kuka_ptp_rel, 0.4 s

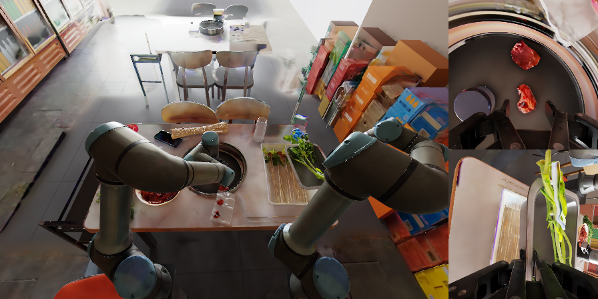R joints 44 -74 94 -75 -67 -61, 464 -442 244, -10 67 -74, -11 73 68, 11. L joints 54 -64 113 -140 -90 -83, 519 94 50, 0 0 -100, -74 67 0, 59. Camera -119 43 1036, 65 -1 -76, 0 -100 2

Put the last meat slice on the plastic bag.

R: GRIP(0.0)
L: PTP_REL {A1 -0.21, A2 2.00, A3 0.64, A4 -2.64, A5 0.00, A6 -0.21}
L: GRIP(59.1)
